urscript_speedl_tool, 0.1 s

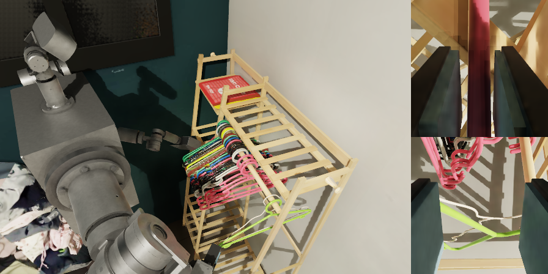R 29 761 328, 44 -1 90, -1 -100 -1, 30. L -31 946 956, 68 67 28, 70 -49 -52, 12. Camera 955, 0 67 74, 100 0 0

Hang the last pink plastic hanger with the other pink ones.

speedl(in_tool([0.000, 0.000, 0.000, 0.00, 0.00, 0.00]), a=5) # right
rq_move(162) # right
speedl(in_tool([-0.005, 0.001, 0.001, 0.00, 0.00, 0.00]), a=5) # left
rq_move(255) # left
